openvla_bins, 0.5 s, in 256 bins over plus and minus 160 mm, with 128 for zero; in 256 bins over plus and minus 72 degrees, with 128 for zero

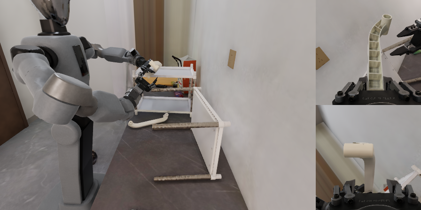R -31 -170 973, 43 -64 63, 76 63 12, 61. L -13 -213 1084, 57 45 -69, -72 68 -15, 30. Camera 646, 0 -91 -41

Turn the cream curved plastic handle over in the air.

130 125 131 128 128 128 154 128 129 128 128 128 128 0
